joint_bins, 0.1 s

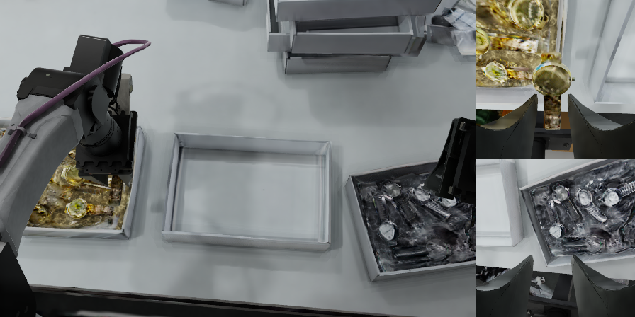R joints -17 80 80 -64 -19 -9, 292 -269 204, 48 19 -85, -1 -97 -22, 41. L joints -3 93 74 -62 0 -9, 287 211 111, 16 -1 -99, 11 -99 2, 31. Camera -2 -16 861, 42 5 -91, 11 -99 0

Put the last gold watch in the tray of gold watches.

128 128 128 128 128 128 117 143 129 127 131 123 110 75
